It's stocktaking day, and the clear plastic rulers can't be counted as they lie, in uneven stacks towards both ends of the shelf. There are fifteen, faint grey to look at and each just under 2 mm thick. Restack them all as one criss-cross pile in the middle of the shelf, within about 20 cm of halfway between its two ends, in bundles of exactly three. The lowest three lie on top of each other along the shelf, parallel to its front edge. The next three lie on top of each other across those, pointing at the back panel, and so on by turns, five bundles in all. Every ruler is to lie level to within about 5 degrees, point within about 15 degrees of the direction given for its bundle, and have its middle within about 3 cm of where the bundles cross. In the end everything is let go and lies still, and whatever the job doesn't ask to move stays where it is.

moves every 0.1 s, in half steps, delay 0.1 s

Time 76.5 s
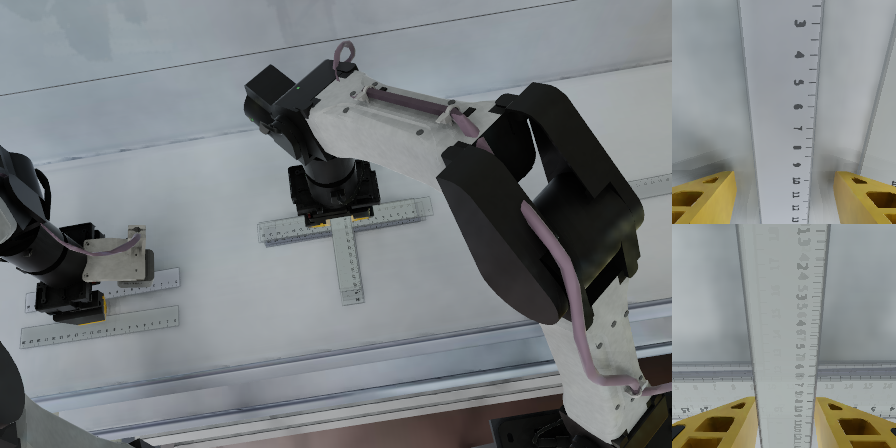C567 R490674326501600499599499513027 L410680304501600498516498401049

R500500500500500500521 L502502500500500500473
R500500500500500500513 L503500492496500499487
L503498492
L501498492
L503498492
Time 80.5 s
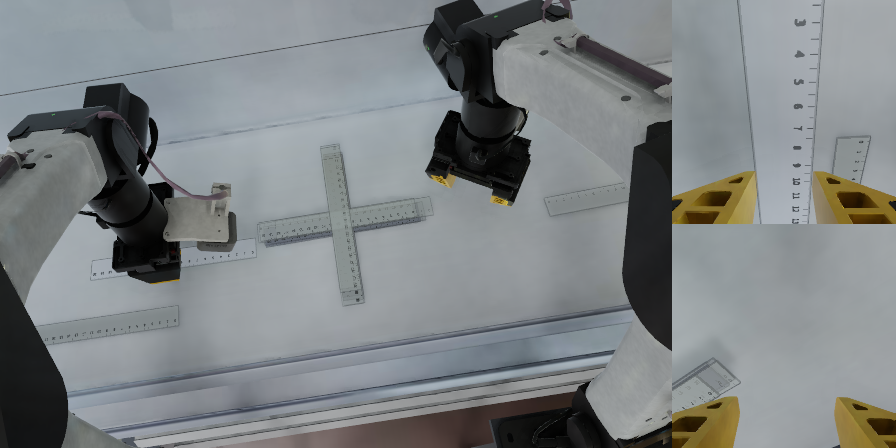C567 R533663329502600495589496454048 L439667311501600493513493401027

R565480510510540503500 L576460538512494502500
R561482510508536503500 L570464535510496501500
R563482510508536503500 L572470537510494501500
R565486510510538503500 L578472536510494501500
R559486510510536501500 L574472536510496501500
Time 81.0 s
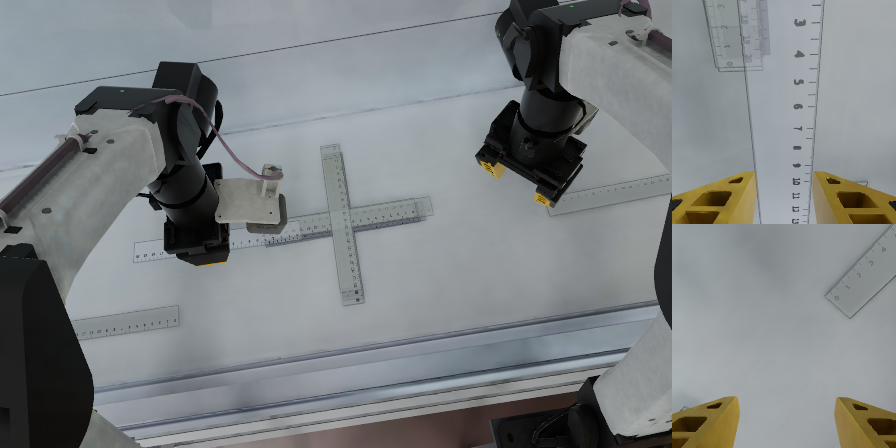C567 R547664331501600495575496434048 L453665315500600494513494401027

R562486508508536501500 L576472534510496501500
R565488510508538501500 L578474536510496499500
R561490510508536501500 L574474536510496499500
R563496510508536501500 L576478534508496499500
R565502510506538501500 L580480534508496499500
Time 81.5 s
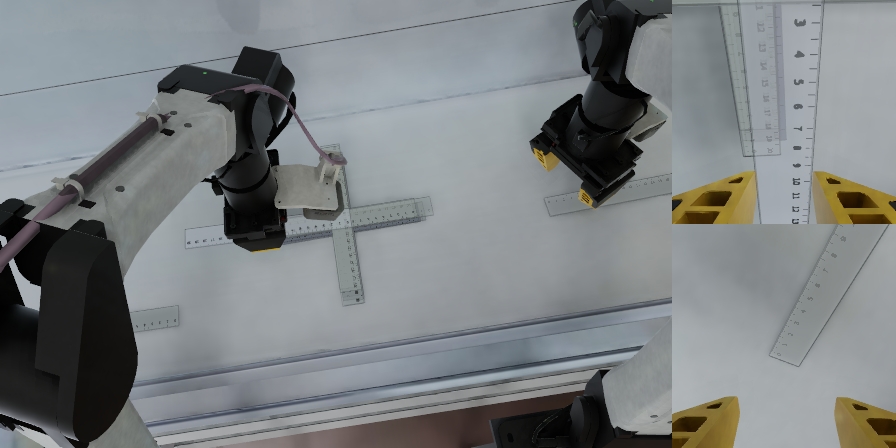C567 R562665332500600496557497418048 L468666319499600495513495401027

R560504508506536501500 L577480532510498499500
R560514508504536501500 L573482529510498499500
R558522507502536500500 L565482528510496497500
R556524505500534502500 L559482528508498497500
R532514502500524502500 L541478523508498497500
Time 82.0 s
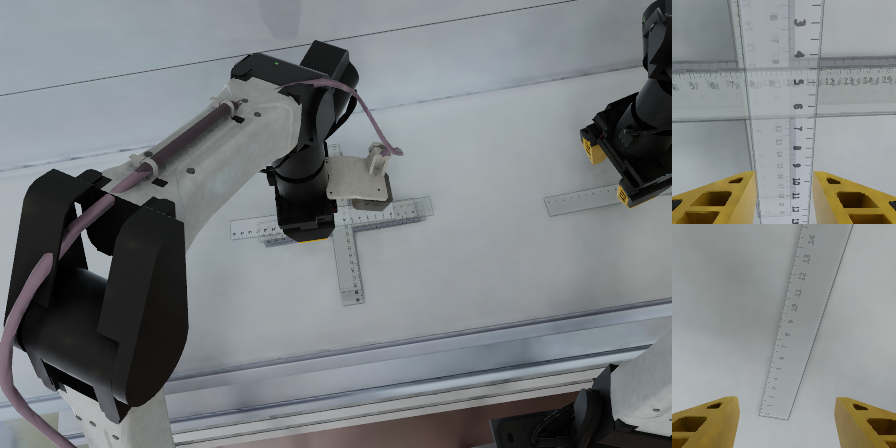C567 R576667333500600499537499407048 L482669323499600495514495401027

R522514505502520500500 L534478520508498497500
R519514508504518501500 L530478520510500497500
R522520505500520502500 L532480518508500497500
R518520500500518502500 L532480518508502497500
R512514503500516500500 L528478520510502497500
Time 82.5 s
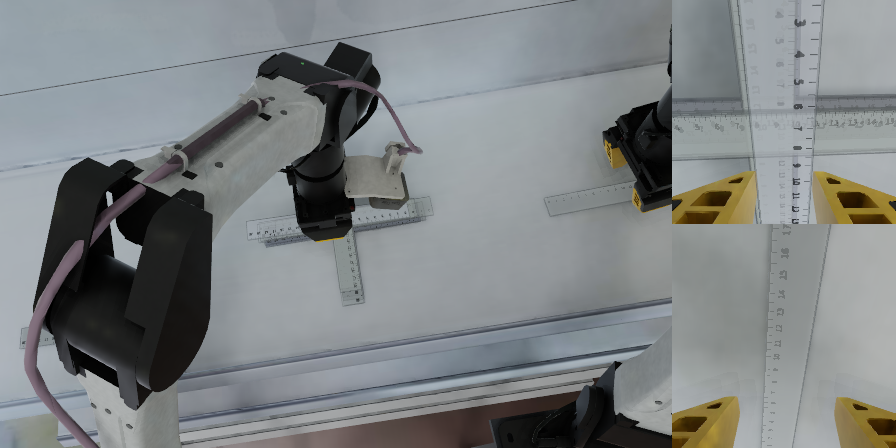C567 R582672334500600498526499403048 L486671324498600494515494401027

R506510503502512500500 L526478517510502497500
R504512502502508500500 L524480517510502497500
R504516502502506500500 L522482519510502497500
R504516501 L522482521511502495500
R502512500 L520480521510502497500
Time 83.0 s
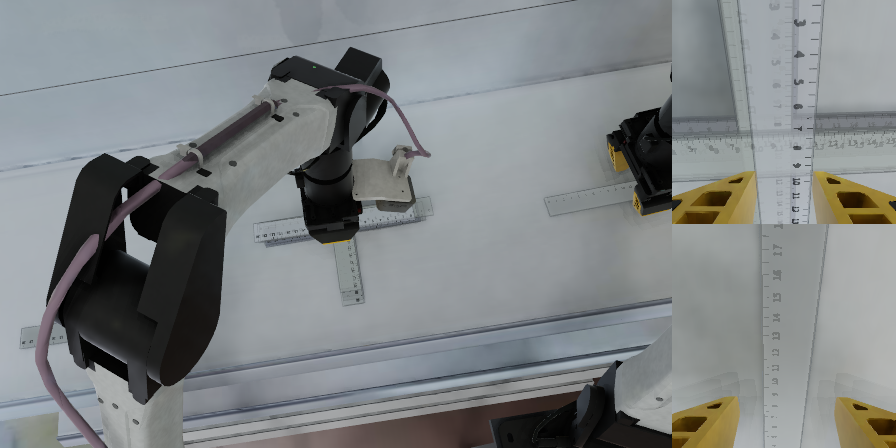C567 R584675334500600499522499402048 L488673324498600493515494401027

R502506500 L518476518510502497500
L518474518510502497500
L518472518511502495500
L518472518511502495500
L518472518510502497500
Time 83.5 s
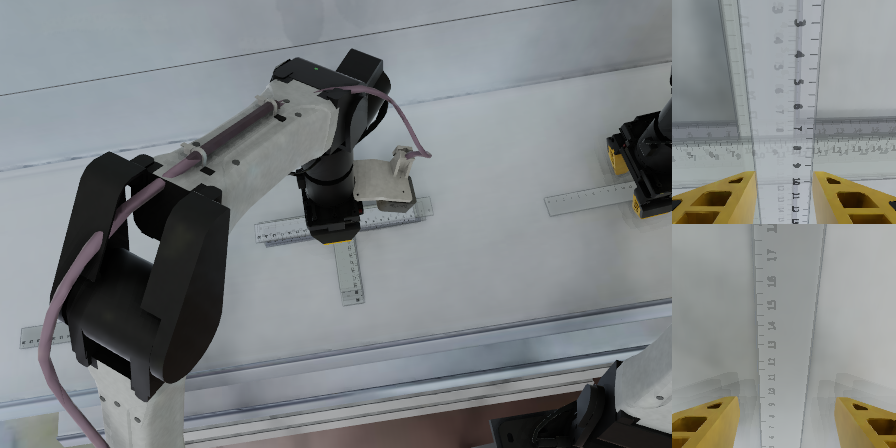C567 R584676334500600499521499402048 L488673324498600493515494401027

L516474516510502497500
L509480511506502499500
L499488506
L497488506
L496492501
